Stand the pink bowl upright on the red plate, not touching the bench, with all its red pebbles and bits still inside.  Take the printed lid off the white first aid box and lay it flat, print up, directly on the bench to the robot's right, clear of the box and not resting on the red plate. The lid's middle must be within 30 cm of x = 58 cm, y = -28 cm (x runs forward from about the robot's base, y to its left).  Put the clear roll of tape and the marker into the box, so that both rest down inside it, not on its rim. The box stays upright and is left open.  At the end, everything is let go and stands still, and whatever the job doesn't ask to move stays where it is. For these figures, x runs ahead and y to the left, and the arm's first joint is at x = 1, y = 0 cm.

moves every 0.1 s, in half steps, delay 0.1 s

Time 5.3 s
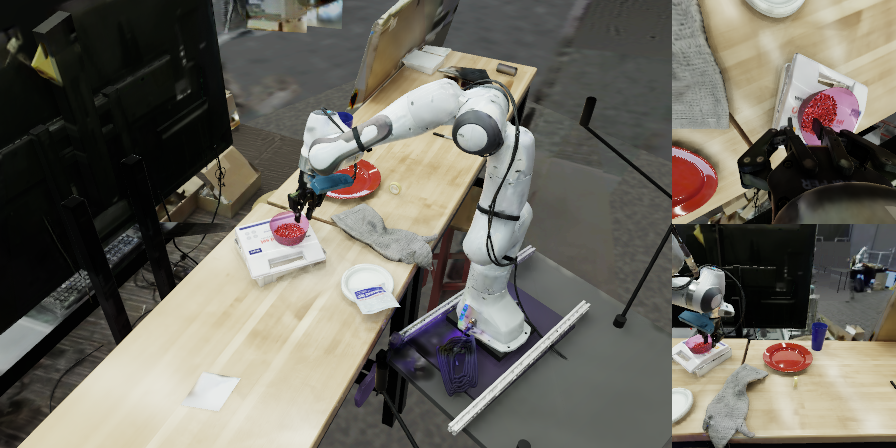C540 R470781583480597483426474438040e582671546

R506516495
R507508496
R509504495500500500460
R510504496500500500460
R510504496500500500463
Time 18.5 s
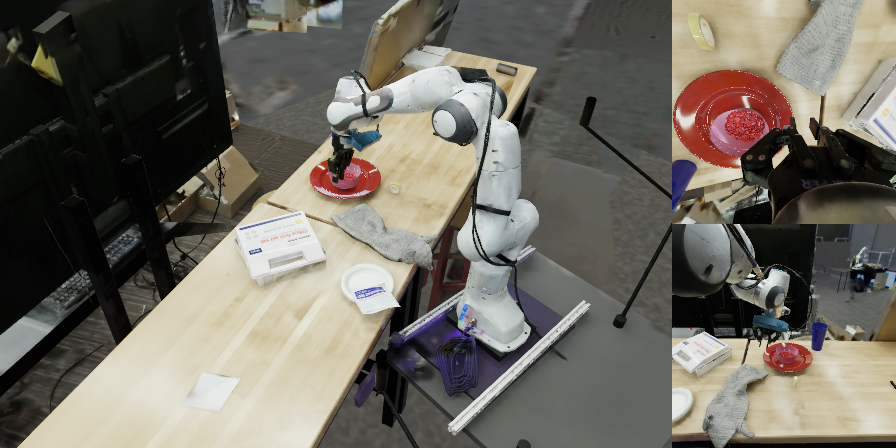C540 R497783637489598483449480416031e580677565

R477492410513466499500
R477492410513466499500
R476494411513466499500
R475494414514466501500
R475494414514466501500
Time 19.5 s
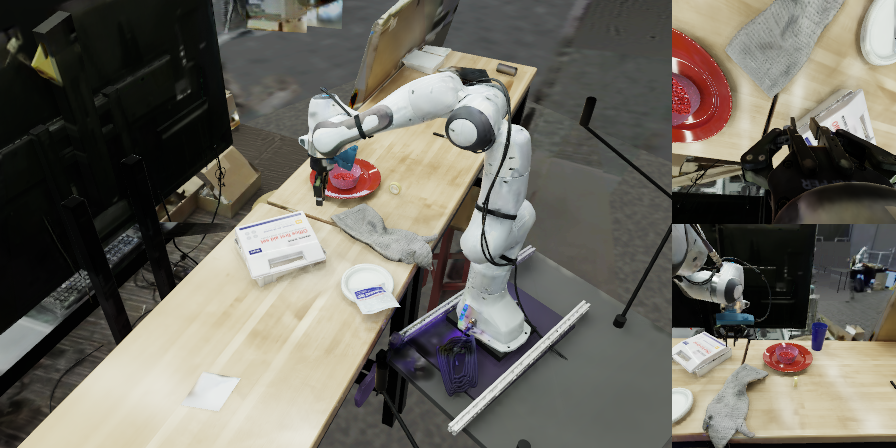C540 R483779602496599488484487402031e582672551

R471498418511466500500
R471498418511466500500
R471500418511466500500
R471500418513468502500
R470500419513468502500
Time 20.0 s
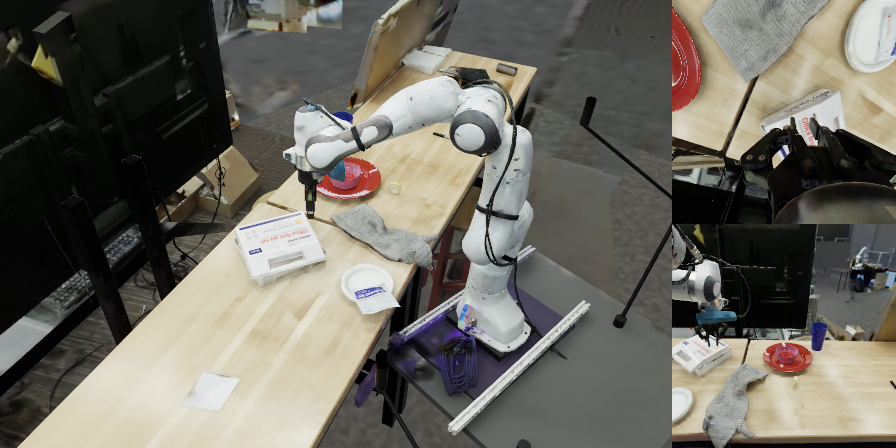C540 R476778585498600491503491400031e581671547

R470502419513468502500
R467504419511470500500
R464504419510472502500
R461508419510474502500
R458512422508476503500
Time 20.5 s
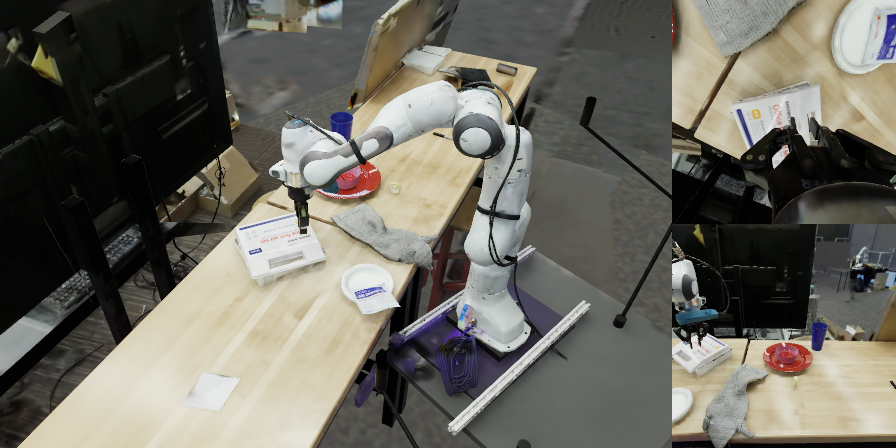C540 R470777568501600495521495402031e580671544

R463512447507484502500
R462516456506486503500
R462518462506488503500
R462520462506490503500
R465518464504492502500
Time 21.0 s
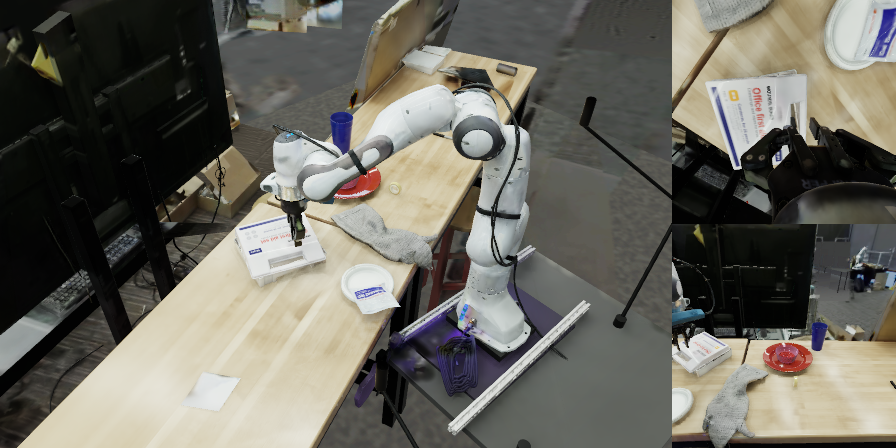C540 R467778557501600498531497405031e578672543

R469520472504492502500
R471522480503494503500
R472522485503496503500
R474522486503496503500
R475522488504496504500
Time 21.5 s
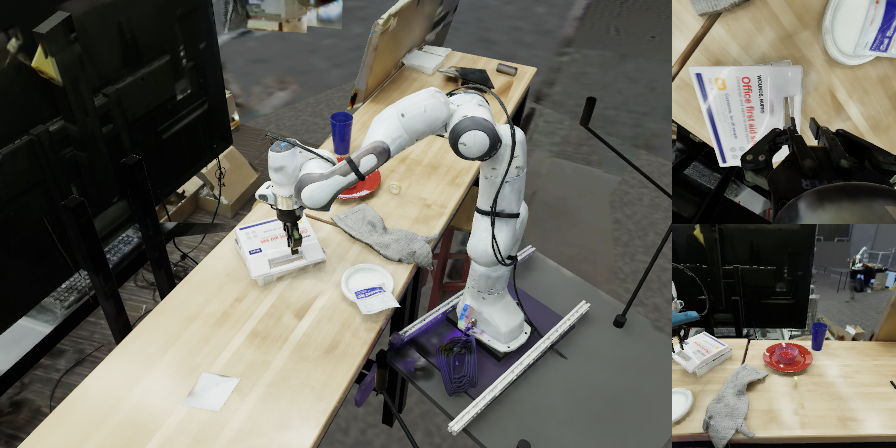C540 R464781552502600498535498406031e575673543

R474520486504496504500
R475520485504496504500
R478516488
R480512493
R483510496
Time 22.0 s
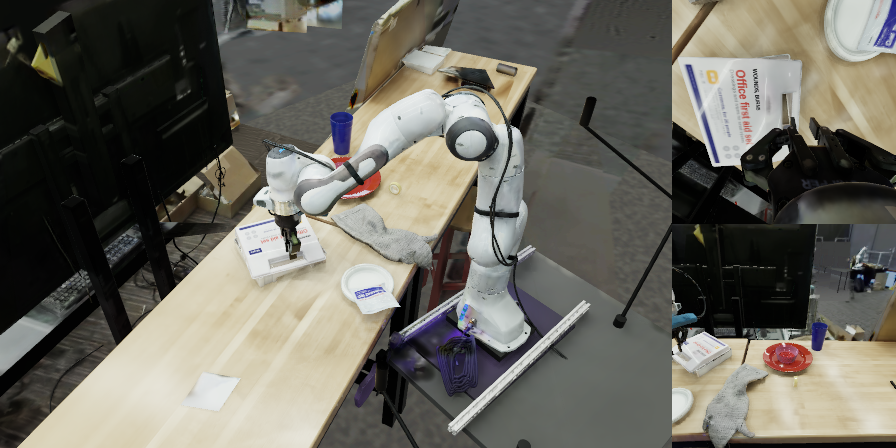C540 R463784550502600499537498407031e573674544

R482508498
R482506498
R482506498
R486506497
R490504498
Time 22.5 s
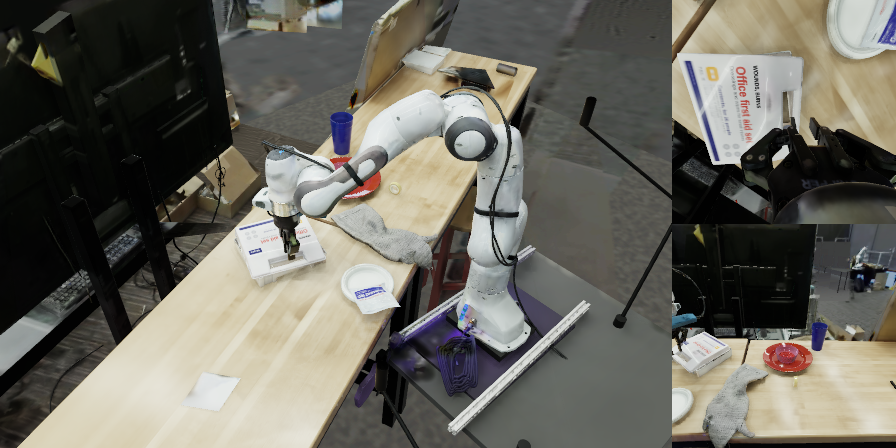C540 R462784549501600500537500407031e573674544

R496502498
hold
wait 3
R504522504
R508544506500498500500
R508558506
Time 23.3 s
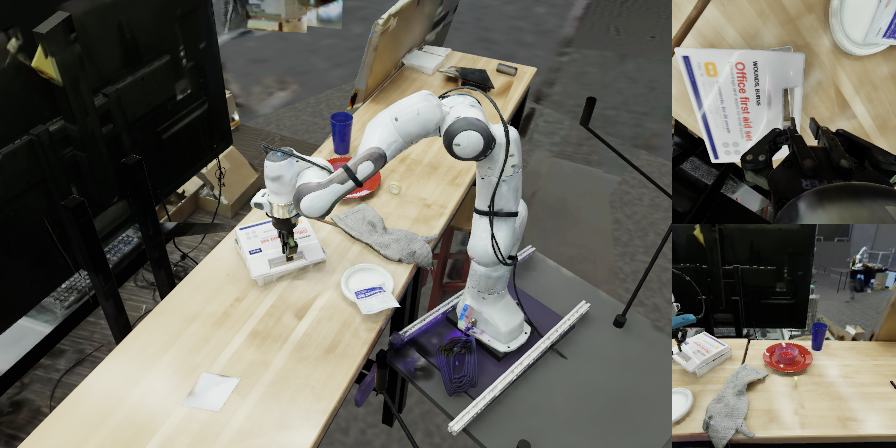C540 R461785549500600500537500407031e571675545

R511566506
R510556508
R510544508
R510530508
R510522508
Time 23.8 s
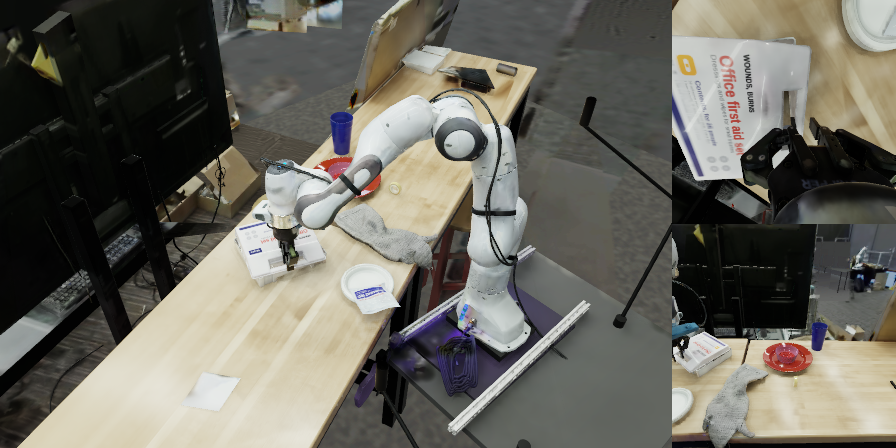C540 R461795549500600500538500408031e568677547

R510514508
R510508508
R510506508
R511504506
R511504506
R511504506
R511504506501500499470
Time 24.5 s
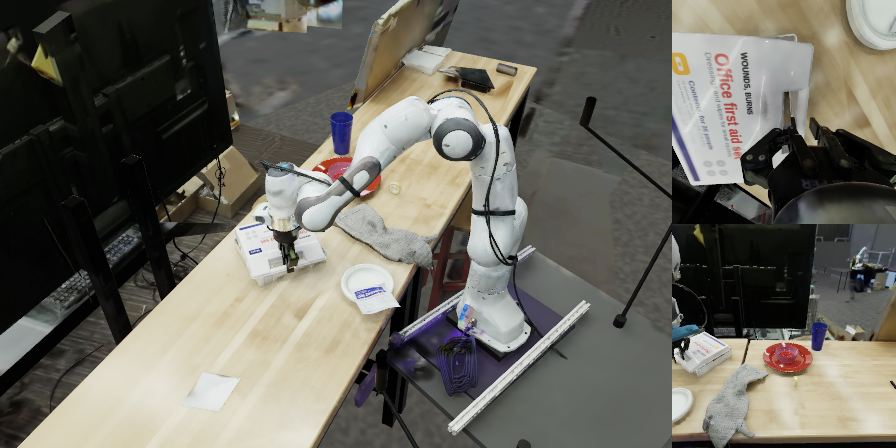C540 R460797549500600500538500408031e567677547

R511504506501500499470
R513504505501500499472
R513506499500500497482
R513506499500500497482
R513506499500500497482
R513506499
R513506499
R513506499
R513506499
R513482499
R513458499
R511432500
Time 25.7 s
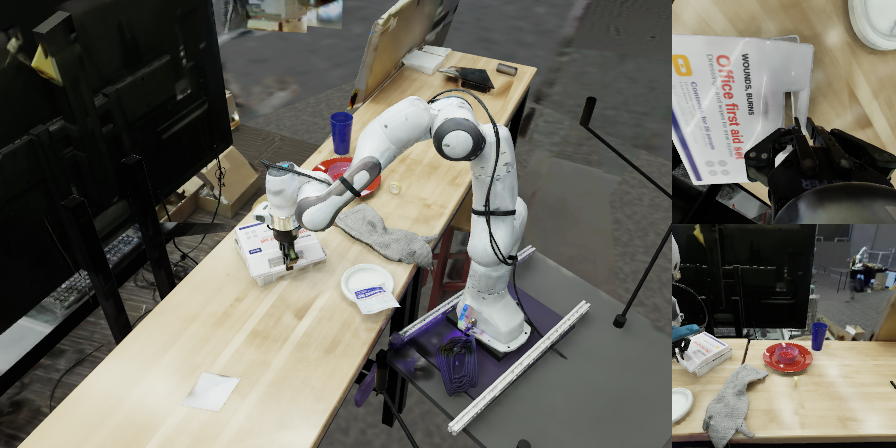C540 R461797550500600500538500408018e567677547

R510406499
R506416497
R504434496
R502456493
R500472492494496497490
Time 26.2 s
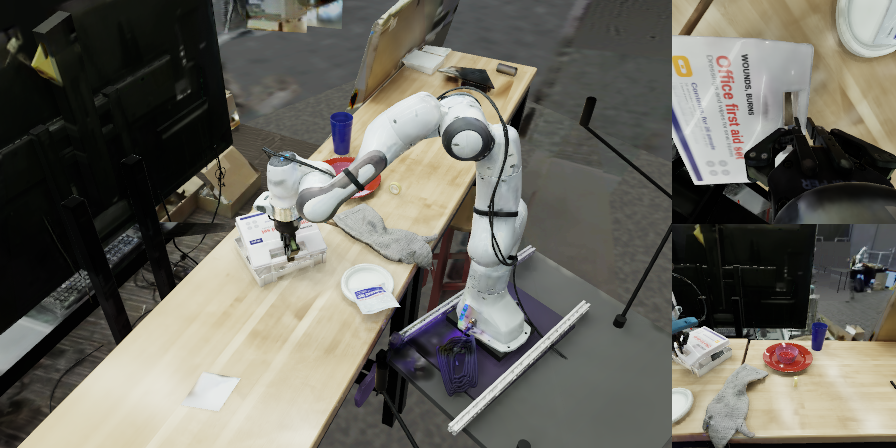C540 R462788551499600503537503407018e571675545

R500478492494496497490
R499478490494496497490
R499478493
R496480496
R499488499
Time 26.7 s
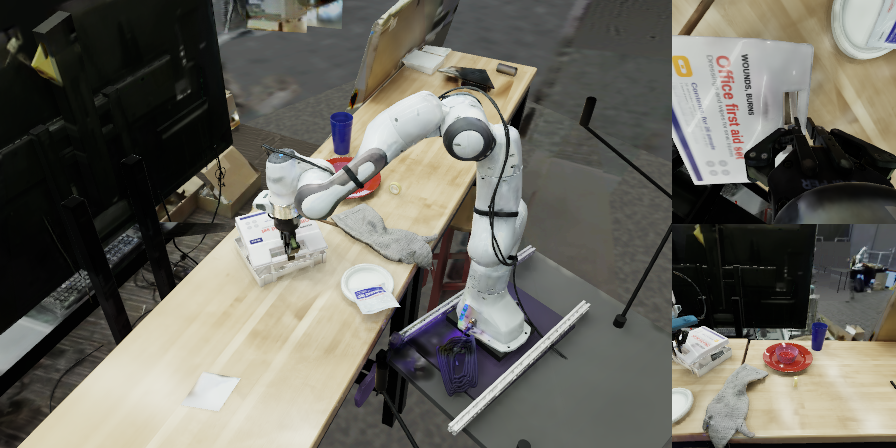C540 R462786550501600501538500407018e572674544

R499496501
hold
hold
hold
hold
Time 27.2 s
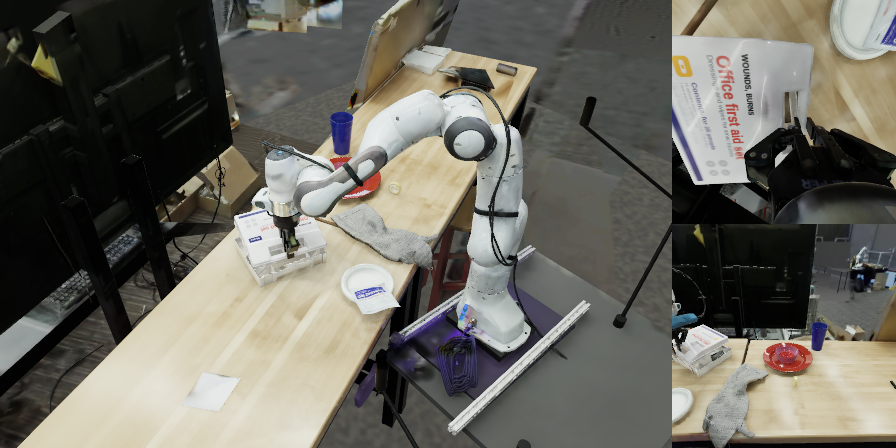C540 R462785550501600500538500408018e572674544

hold
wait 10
R515490513501504501490
R531482528501506501490
R553480546499510501490
R572476558500510503490
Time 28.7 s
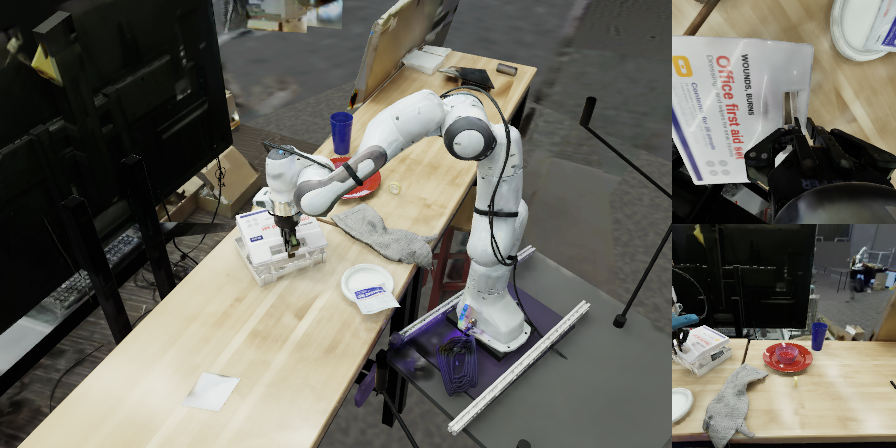C540 R463785552501600500537499407018e573674544

R584476565501510501490
R588478566503512503490
R589480565503512503490
R588482563501514504490
R585484563501514504490
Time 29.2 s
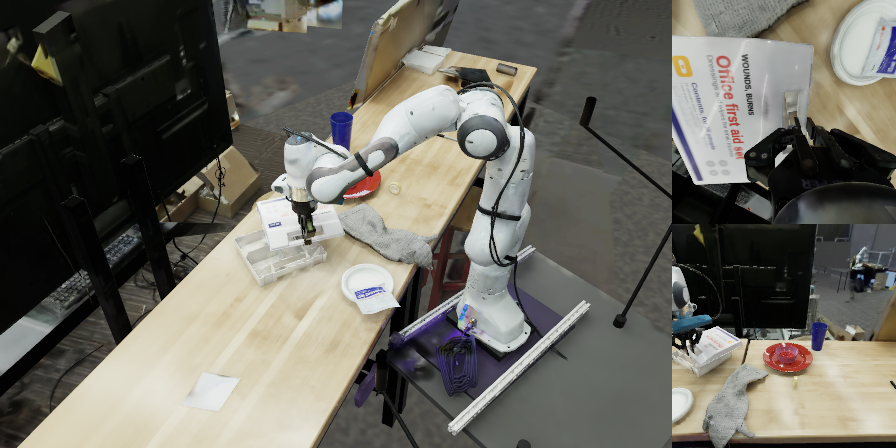C540 R476783564502600499529498404018e582670541

R584486565501514504490
R581488564501514504490
R579488566501516504490
R576490566503516506490
R575490564503516506490
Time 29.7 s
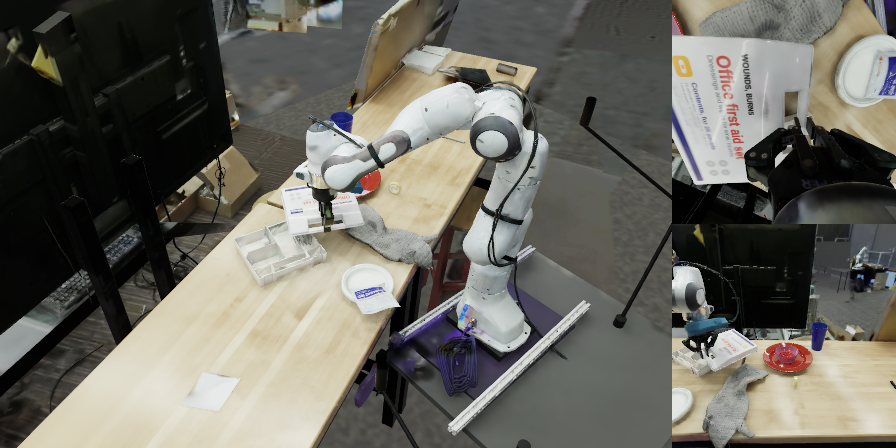C540 R490782577503600498520497402018e590668538

R574490566501516507490
R572490567501516507490
R568492568501516507490
R566492569501518507490
R565494568501518507490
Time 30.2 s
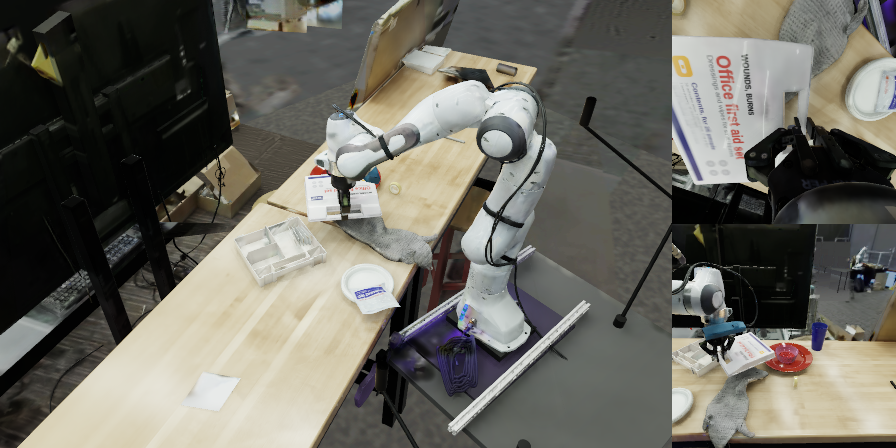C540 R504781590503600497508497400018e596667536

R563494569501518507490
R562496571503518506490
R561496572503518506490
R559498573503518506490
R559498576503518506490
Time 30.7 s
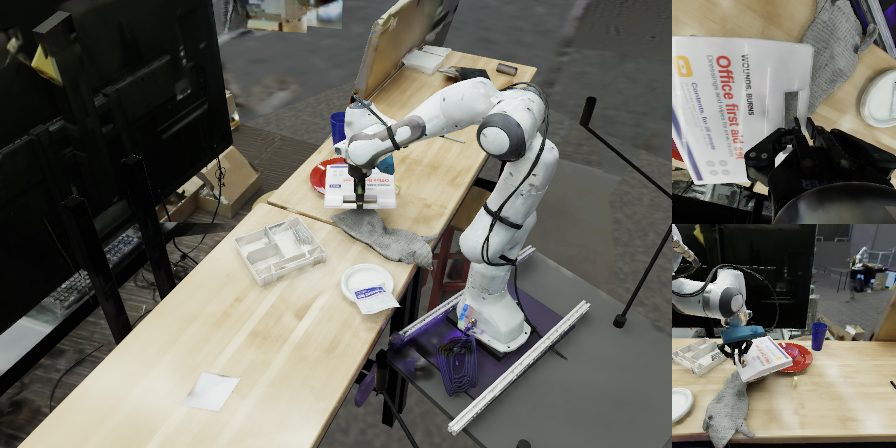C540 R516782604502600495496495400018e598667536

R559498576503518506490
R557500578504516504490
R554502580504516504490
R552506583503516503490
R551508586504516502490
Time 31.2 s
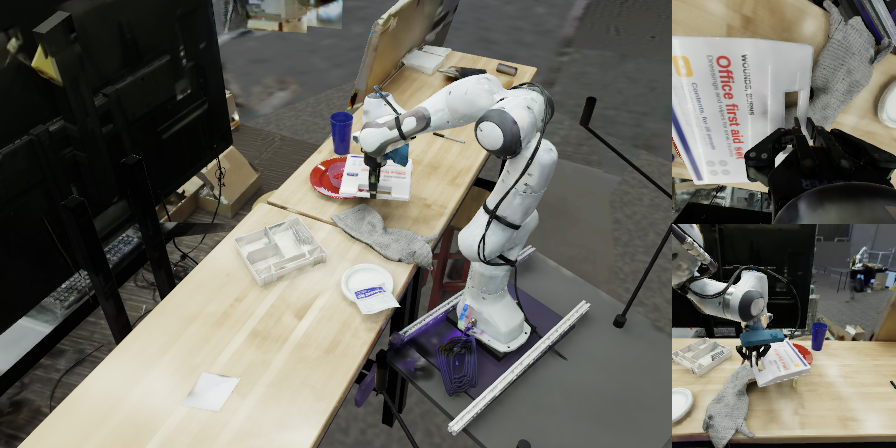C540 R528782617500600494483494402018e599667538

R548510591503516500490
R545510597503516500490
R545510600503516500490
R545510602503516500490
R544512604504516499490
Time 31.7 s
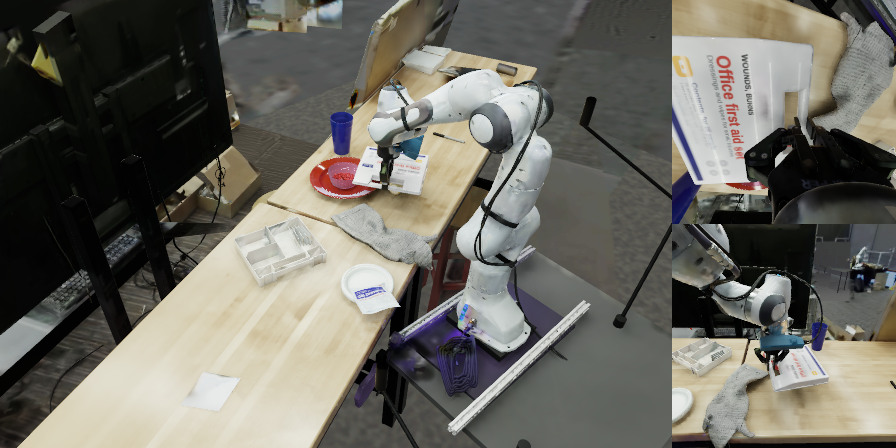C540 R538783631498600494471493404018e598668544

R544512604504516499490
R542514605504514499490
R543516607503514497490
R542518605501514499490
R542520605501514499490
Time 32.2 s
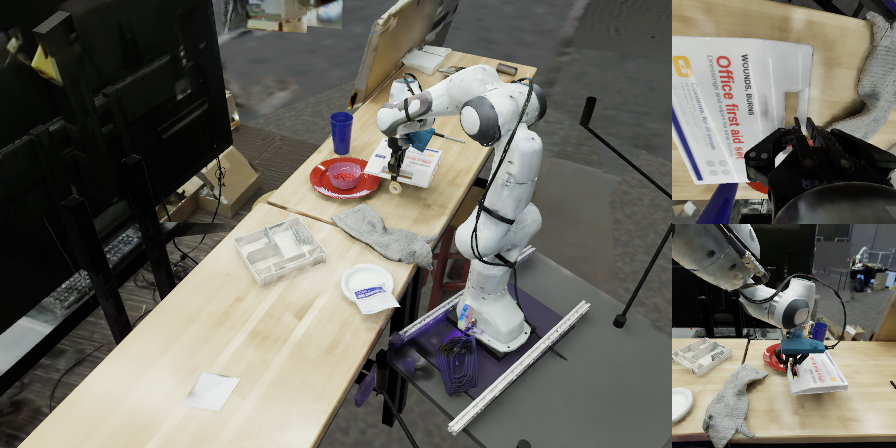C540 R547786646497600494460493408018e596670553

R542522605501514499490
R541522604501514499490
R538524604500512500490
R535526603500512500490
R534528602500512500490
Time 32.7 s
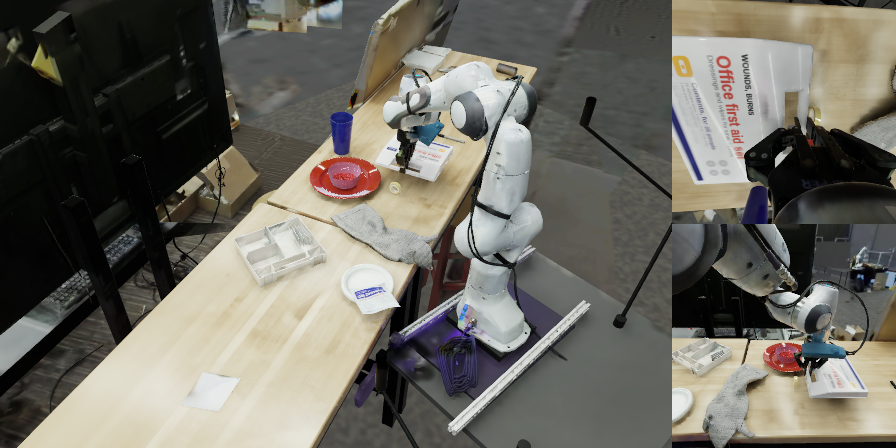C540 R557789663497600494451494413018e593673564

R532536598499512501490
R530540592499512501490
R526542585499510501490
R518534570500506500490
R510534556500504500490
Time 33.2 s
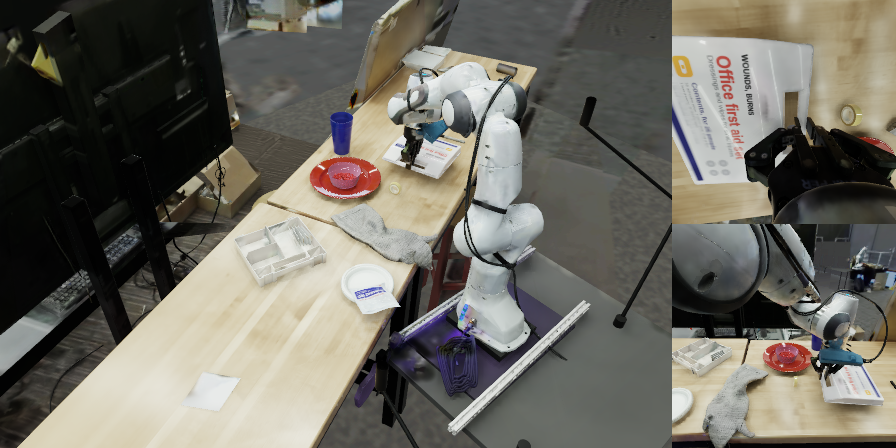C540 R564796677497600494444493417018e591679575

R505532544500504500490
R503530536
R503520530
R503518524
R500516521
